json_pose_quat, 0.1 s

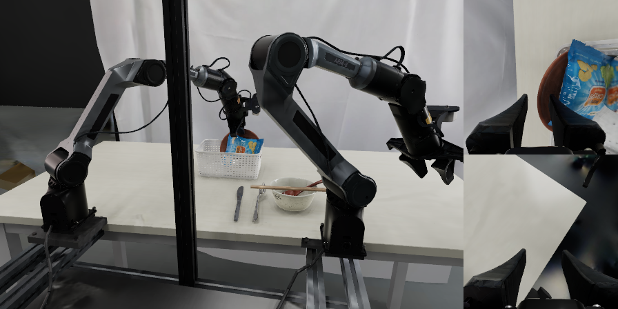R 92 -492 156, 24 -50 -83, -82 -56 11, 48. L 501 -31 142, 64 -17 -75, -76 1 -65, 28. Camera -616 -167 413, 94 14 -31, 15 -99 0
{"right": {"position": [0.092, -0.492, 0.156], "rotation": [0.179, 0.853, -0.434, 0.230], "gripper": 0.048}, "left": {"position": [0.501, -0.031, 0.142], "rotation": [0.189, -0.637, 0.685, -0.299], "gripper": 0.028}}

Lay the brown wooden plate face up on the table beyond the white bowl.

{"right": {"position": [0.093, -0.496, 0.162], "rotation": [0.185, 0.846, -0.438, 0.241], "gripper": 0.049}, "left": {"position": [0.517, -0.030, 0.124], "rotation": [0.192, -0.647, 0.678, -0.292]}}
